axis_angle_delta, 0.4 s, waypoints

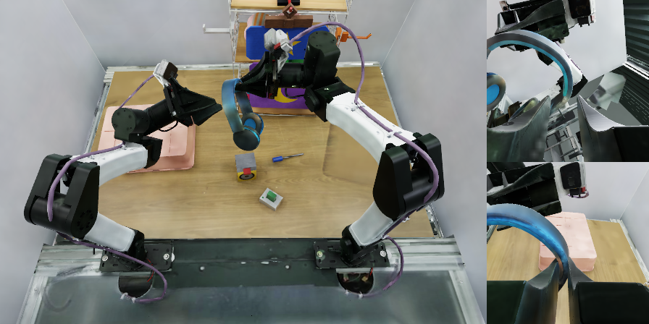R 344 -4 338, 4 100 1, 99 -4 15, 7. L 271 58 357, 23 -90 37, -31 30 90, 31. Camera -167 -19 861, 49 2 -87, -1 -100 -2

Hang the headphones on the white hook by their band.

right position: 0.0 0.0 -0.2; rotation: -0.40 0.52 -0.76 0.5; gripper: 0.0
left position: -0.3 -2.4 1.3; rotation: 0.52 -0.37 0.77 1.2; gripper: 3.0
